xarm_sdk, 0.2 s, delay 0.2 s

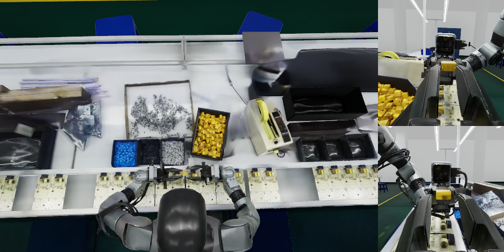R 202 -5 205, -4 94 34, 100 5 -1, 28. L 199 28 207, 4 -94 35, -100 -4 1, 16. Camera 78 3 1079, 34 -1 -94, 1 -100 1
right.set_servo_cartesian([202.4, -4.9, 205.1, -1.4, -70.2, -86.0])
right.set_gripper_position(293)
left.set_servo_cartesian([198.8, 27.9, 206.8, 1.5, -69.6, 90.9])
left.set_gripper_position(169)

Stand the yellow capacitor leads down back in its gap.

right.set_servo_cartesian([201.3, -4.0, 204.8, -1.7, -70.2, -85.6])
right.set_gripper_position(295)
left.set_servo_cartesian([198.7, 27.7, 206.6, 1.3, -69.6, 91.1])
left.set_gripper_position(0)
